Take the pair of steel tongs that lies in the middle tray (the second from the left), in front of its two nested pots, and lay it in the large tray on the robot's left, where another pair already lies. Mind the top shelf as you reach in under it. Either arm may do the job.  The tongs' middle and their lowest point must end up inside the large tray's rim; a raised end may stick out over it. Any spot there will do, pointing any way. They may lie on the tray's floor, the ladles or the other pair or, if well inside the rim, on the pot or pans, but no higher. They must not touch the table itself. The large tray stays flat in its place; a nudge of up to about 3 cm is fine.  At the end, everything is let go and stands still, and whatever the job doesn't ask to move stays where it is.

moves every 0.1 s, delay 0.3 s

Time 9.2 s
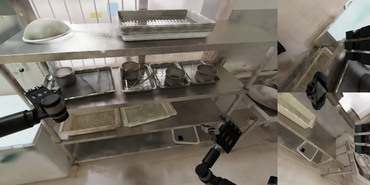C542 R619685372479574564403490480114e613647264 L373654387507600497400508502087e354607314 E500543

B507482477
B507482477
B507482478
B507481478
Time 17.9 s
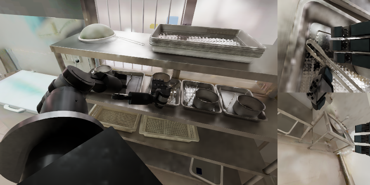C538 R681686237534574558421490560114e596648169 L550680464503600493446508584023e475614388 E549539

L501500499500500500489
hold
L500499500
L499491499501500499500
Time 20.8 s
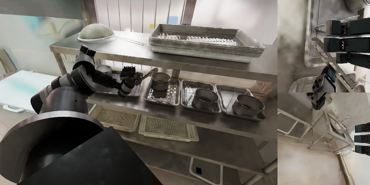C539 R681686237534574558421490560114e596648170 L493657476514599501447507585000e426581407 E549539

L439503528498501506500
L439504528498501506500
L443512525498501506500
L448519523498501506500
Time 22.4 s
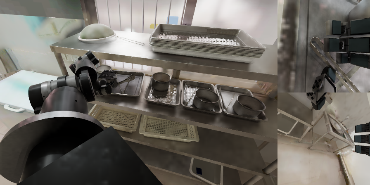C538 R681686237534574558421490560114e596648170 L443681498499600494447504585000e423585405 E549539

hold
L500500499500498500514
L500500498500495500512
L500501498500492500521
L501501498500490500514
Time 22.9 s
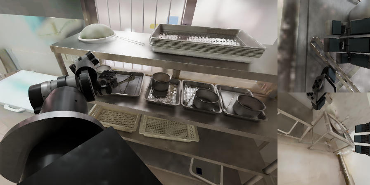C538 R681686237534574558421490560114e596648170 L443682498499600494447504584004e423585405 E549539

L501500497500490499522
L501499496500490499516
L501498497500490500522
L501498497500489500515
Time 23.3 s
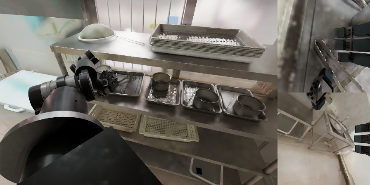C538 R681686237534574558421490560114e596648170 L443682498499600495438503578037e424585405 E549539

L501497497500491499516
L502497497499493499510
L501495499499496500500
L500493499
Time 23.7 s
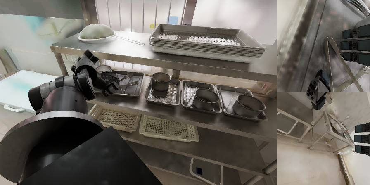C538 R681686237534574558421490560114e596648170 L443681496500600495427503568069e425586405 E549539

L499482497
L498471496
L497466496
L498466495
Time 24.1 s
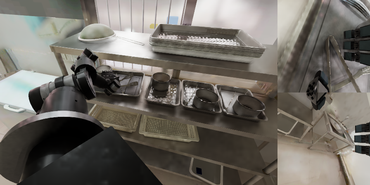C539 R681686237534574558421490560114e596648170 L444678495501600494424504565076e424583406 E549539

L498477496
L498486498
L499495499
hold
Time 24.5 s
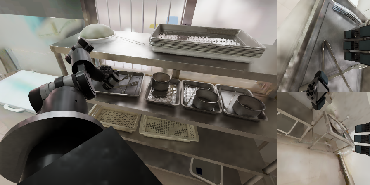C539 R681686237534574558421490560114e596648170 L443665494501600494424504565076e421572407 E549539

hold
hold
hold
hold
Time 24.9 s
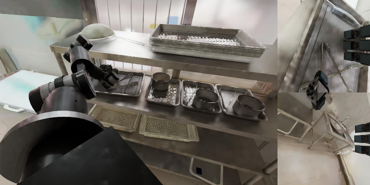C539 R681686237534574558421490560114e596648170 L443663493501600494424504565076e421569407 E549539

hold
hold
hold
hold
hold
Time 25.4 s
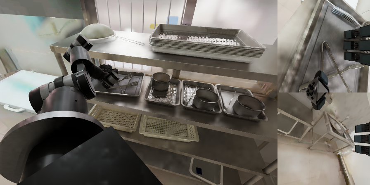C539 R681686237534574558421490560114e596648170 L443663493500600494424504565076e421569407 E549539

hold
hold
hold
hold
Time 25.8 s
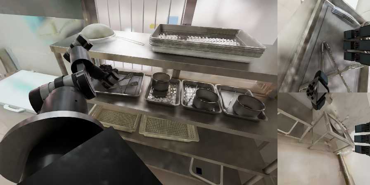C539 R681686237534574558421490560114e596648170 L443663493500600494424504565076e421569407 E549539

hold
hold
hold
hold
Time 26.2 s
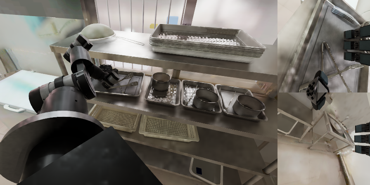C539 R681686237534574558421490560114e596648170 L443663493500600494424504565076e421569407 E549539

done
